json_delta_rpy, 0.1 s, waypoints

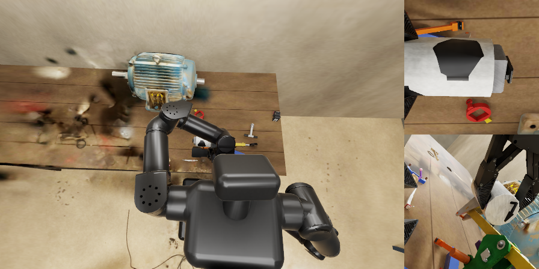R 161 -26 109, 53 83 -16, 56 -48 -67, 37. L 308 47 173, 50 11 -86, 87 1 50, 64. Camera 50 92 1179, 29 2 -96, 8 -100 0

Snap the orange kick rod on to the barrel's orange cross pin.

{"right": {"position": {"x": 14.2, "y": 11.1, "z": 0.0}, "rotation": {"roll": -13.5, "pitch": -11.9, "yaw": 7.8}}, "left": {"position": {"x": -0.6, "y": -0.4, "z": -0.1}, "rotation": {"roll": -0.2, "pitch": -0.1, "yaw": 0.1}, "grip": 0.23}}
